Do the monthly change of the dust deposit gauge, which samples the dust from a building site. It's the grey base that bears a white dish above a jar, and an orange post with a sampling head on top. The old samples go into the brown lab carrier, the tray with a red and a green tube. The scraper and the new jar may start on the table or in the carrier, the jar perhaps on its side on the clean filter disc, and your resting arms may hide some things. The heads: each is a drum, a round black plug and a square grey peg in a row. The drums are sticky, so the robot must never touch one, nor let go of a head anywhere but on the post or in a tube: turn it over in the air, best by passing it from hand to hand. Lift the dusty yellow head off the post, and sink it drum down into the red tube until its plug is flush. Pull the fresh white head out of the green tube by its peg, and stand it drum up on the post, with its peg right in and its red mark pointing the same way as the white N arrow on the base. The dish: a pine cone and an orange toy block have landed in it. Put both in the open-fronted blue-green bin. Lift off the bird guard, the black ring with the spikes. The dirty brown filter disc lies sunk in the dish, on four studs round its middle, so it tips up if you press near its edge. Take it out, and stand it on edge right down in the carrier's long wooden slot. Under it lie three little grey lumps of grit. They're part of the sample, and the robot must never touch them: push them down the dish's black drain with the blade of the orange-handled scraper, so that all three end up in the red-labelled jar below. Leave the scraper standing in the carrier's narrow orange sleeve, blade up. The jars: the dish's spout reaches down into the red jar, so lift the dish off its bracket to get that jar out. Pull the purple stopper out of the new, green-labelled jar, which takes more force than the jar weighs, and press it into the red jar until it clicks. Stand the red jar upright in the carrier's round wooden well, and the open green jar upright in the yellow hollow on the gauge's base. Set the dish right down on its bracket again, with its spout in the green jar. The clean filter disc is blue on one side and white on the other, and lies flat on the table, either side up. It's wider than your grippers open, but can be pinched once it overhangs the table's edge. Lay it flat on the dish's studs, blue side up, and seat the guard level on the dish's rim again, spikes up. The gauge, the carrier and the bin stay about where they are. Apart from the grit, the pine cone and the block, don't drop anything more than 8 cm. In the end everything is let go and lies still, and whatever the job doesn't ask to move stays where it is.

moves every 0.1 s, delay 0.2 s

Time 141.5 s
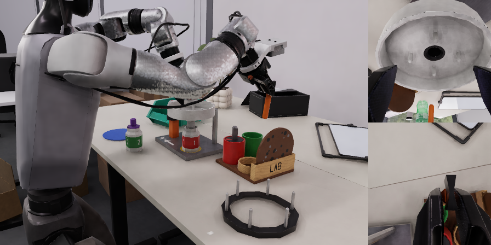C516 R554538436560574530536508407013e505517390 L503541453536593491525499597074e452494476

R501511492496506495490
R500513492497505495490
R500509494497504495490
R500507495497503496490
R500504497497502496490
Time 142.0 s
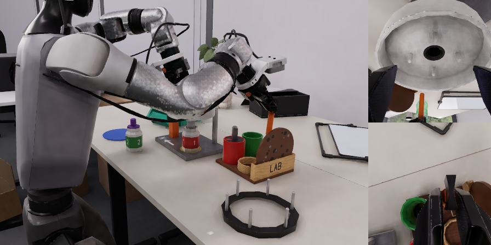C516 R554546432565573521527505404013e503525389 L503541453536593491525499597074e452494476

R500504497497501496490
R500504498497501496490
R500504498497501496490
R500504498497501497490
R500502499498501497490 Le499495499
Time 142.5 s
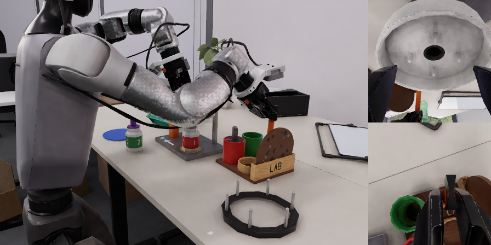C516 R554549430566573518523502403013e502528388 L503541453536593491525499597074e452493476

R500499500498500497490 Le499495499
R500498501498500497490
R500497501498499497490 L499502502
R500497501498499497490
R500497501498499497490
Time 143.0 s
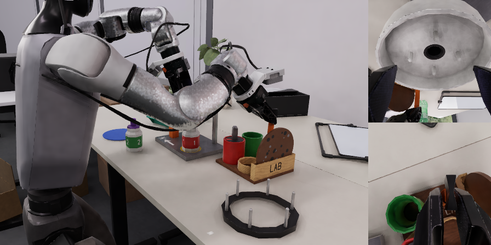C516 R553550430566573516522502402013e502529387 L503541453536593491525499597074e452492476

R501498500
hold
hold
hold
hold
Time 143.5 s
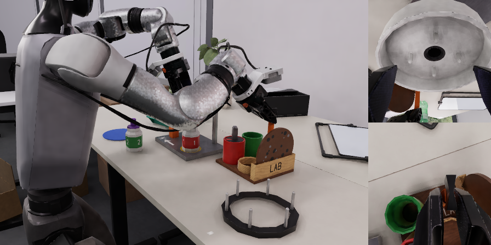C516 R554550430568572515523499403013e502529387 L503541453536593491525500597074e451492476

R501499500
R502500501501500499490
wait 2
R500503500
R500505500
R500506499
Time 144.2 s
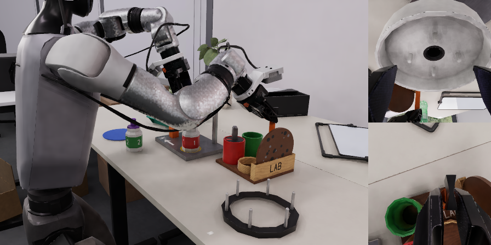C516 R554550430569571516522500403013e501530387 L503541453536593491525499597074e451492476

R499506499
R499506500
R499506500
R500506501
R499506501
